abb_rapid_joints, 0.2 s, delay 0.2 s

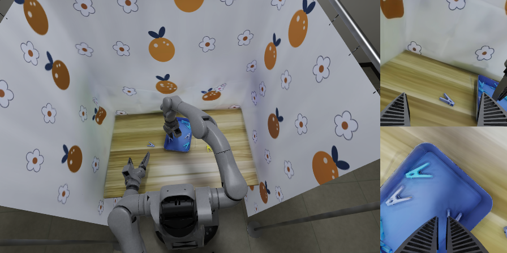R joints 37 12 -141 -47 -11 65 24, 511 39 70, 1 0 -100, -49 87 0, 14. L joints 142 -16 -10 -167 -17 32 -12, 345 253 153, 92 -3 -40, 11 -95 31, 119. Camera -146 -44 1385, 48 -3 -88, -8 -100 -1
T_ROB_R: MoveAbsJ [36.7,12.0,-141.2,-46.9,-11.4,64.8,23.6], vmax, fine, tool0;
T_ROB_R: g_MoveTo 13.8;
T_ROB_L: MoveAbsJ [141.9,-16.2,-10.0,-166.6,-16.9,31.8,-12.2], vmax, fine, tool0;
T_ROB_L: g_MoveTo 119.0;

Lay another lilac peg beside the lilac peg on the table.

T_ROB_R: MoveAbsJ [32.9,11.8,-138.9,-45.4,-13.5,64.3,25.3], vmax, fine, tool0;
T_ROB_R: g_MoveTo 15.5;
